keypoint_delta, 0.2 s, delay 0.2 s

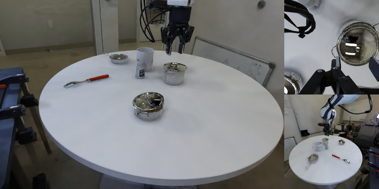R 136 223 707, -1 100 0, 90 1 44, 52. Camera 361, 2 51 86, 100 -3 0

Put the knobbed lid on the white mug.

R511533515501501501501500501
